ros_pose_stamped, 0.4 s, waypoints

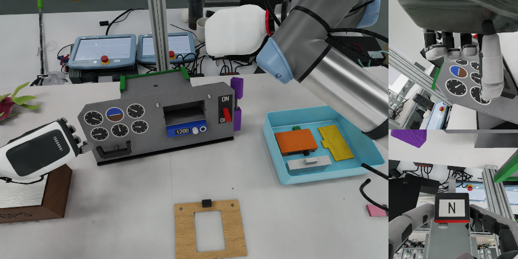R 810 -153 283, 58 9 -81, -15 99 0, 42, tips -6 75 238, -4 138 227, -24 81 150, -42 83 144, -64 89 139. L 570 254 176, 62 -6 -78, 10 -98 15, 30, tips 5 89 231, 2 140 223, 19 91 151, 38 92 152, 53 88 140. Camera 216 -44 794, 53 -4 -85, -6 -100 1
right_pose: {position: {x: 0.8104, y: -0.1530, z: 0.2826}, orientation: {x: -0.072, y: 0.949, z: 0.023, w: 0.306}}
right_gripper: {position: 0.0415}
right_thumb: {thumb_x: -0.0058, thumb_y: 0.0747, thumb_z: 0.2379}
right_index: {index_x: -0.0039, index_y: 0.1384, index_z: 0.2274}
right_middle: {middle_x: -0.0236, middle_y: 0.0808, middle_z: 0.1496}
right_ring: {ring_x: -0.0423, ring_y: 0.0833, ring_z: 0.1442}
right_little: {little_x: -0.0643, little_y: 0.0885, little_z: 0.1391}
left_pose: {position: {x: 0.5699, y: 0.2543, z: 0.1765}, orientation: {x: 0.941, y: 0.073, z: 0.324, w: 0.057}}
left_gripper: {position: 0.0296}
left_thumb: {thumb_x: 0.0054, thumb_y: 0.0886, thumb_z: 0.2309}
left_index: {index_x: 0.0018, index_y: 0.1405, index_z: 0.2230}
left_middle: {middle_x: 0.0185, middle_y: 0.0912, middle_z: 0.1514}
left_ring: {ring_x: 0.0376, ring_y: 0.0919, ring_z: 0.1518}
left_little: {little_x: 0.0527, little_y: 0.0883, little_z: 0.1405}

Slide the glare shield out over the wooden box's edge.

right_pose: {position: {x: 0.8104, y: -0.1528, z: 0.2825}, orientation: {x: -0.073, y: 0.949, z: 0.023, w: 0.306}}
right_gripper: {position: 0.0000}
right_thumb: {thumb_x: -0.0057, thumb_y: 0.0746, thumb_z: 0.2379}
right_index: {index_x: -0.0039, index_y: 0.1383, index_z: 0.2273}
left_pose: {position: {x: 0.5397, y: 0.3339, z: 0.2014}, orientation: {x: 0.957, y: 0.076, z: 0.270, w: 0.081}}
left_gripper: {position: 0.0361}
left_thumb: {thumb_x: 0.0055, thumb_y: 0.0890, thumb_z: 0.2308}
left_index: {index_x: 0.0019, index_y: 0.1399, index_z: 0.2228}
left_middle: {middle_x: 0.0185, middle_y: 0.0912, middle_z: 0.1513}
